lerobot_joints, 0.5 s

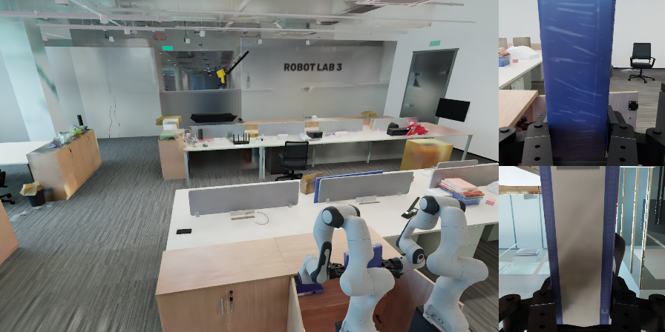R joints -23 35 7 -146 73 93 -45, 313 -80 549, 0 100 3, -100 0 0, 33. L joints 0 35 19 -145 -75 80 136, 313 116 554, 0 -100 -1, -100 0 0, 33. Camera -791 967 1750, 91 -17 -37, -19 -98 0
{"right_j1.pos": -23.4, "right_j2.pos": 35.4, "right_j3.pos": 7.1, "right_j4.pos": -146.0, "right_j5.pos": 72.6, "right_j6.pos": 92.5, "right_j7.pos": -44.9, "right_grip.pos": 39, "left_j1.pos": -0.5, "left_j2.pos": 34.7, "left_j3.pos": 19.2, "left_j4.pos": -145.2, "left_j5.pos": -74.7, "left_j6.pos": 79.7, "left_j7.pos": 136.3, "left_grip.pos": 39}

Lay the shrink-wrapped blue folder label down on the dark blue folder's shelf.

{"right_j1.pos": -22.6, "right_j2.pos": 34.9, "right_j3.pos": 6.9, "right_j4.pos": -146.4, "right_j5.pos": 73.2, "right_j6.pos": 92.7, "right_j7.pos": -44.7, "right_grip.pos": 0, "left_j1.pos": -0.5, "left_j2.pos": 34.8, "left_j3.pos": 19.0, "left_j4.pos": -145.1, "left_j5.pos": -74.6, "left_j6.pos": 79.4, "left_j7.pos": 136.4, "left_grip.pos": 71}
